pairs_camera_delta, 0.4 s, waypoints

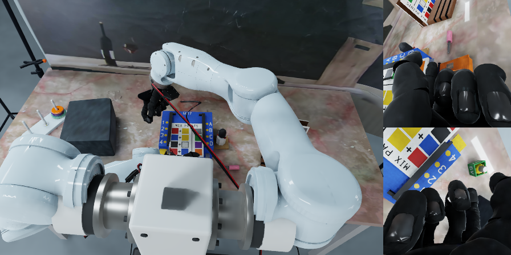R -153 -20 951, -17 99 -3, 21 1 -98, 23, tips -29 -125 201, -5 -157 188, -7 -127 124, 12 -123 117, 18 -112 91. L 21 105 944, 78 -46 43, -4 64 76, 18, tips -4 133 208, 10 148 195, 4 121 123, 13 120 110, 28 119 94. Camera 915, 3 -64 -77

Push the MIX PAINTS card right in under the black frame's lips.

R: position x=+0 y=+0 z=+0 grip=+3 thumb thumb_x=+0 thumb_y=+0 thumb_z=+0 index index_x=+0 index_y=+0 index_z=+0 middle middle_x=+0 middle_y=+0 middle_z=+0 | L: position x=+0 y=-35 z=+27 rotation rx=+0.5 ry=-0.2 rz=-0.2 grip=+2 thumb thumb_x=+0 thumb_y=+0 thumb_z=+0 index index_x=+0 index_y=+0 index_z=+0 ring ring_x=+0 ring_y=+0 ring_z=+0
